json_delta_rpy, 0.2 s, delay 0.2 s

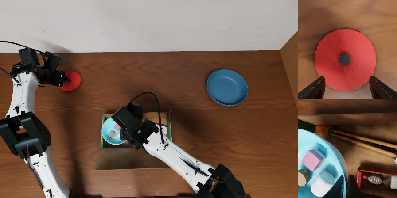R 291 30 121, 33 22 -92, 4 -97 -22, 6. L 559 366 89, 46 -16 -87, -32 -95 1, 49. Camera 78 -32 896, 41 -2 -91, -2 -100 1

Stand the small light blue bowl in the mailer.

{"right": {"position": {"x": 0.3, "y": -0.2, "z": 0.2}, "rotation": {"roll": 0.2, "pitch": 0.0, "yaw": 0.0}, "grip": 0.03}, "left": {"grip": 0.54}}
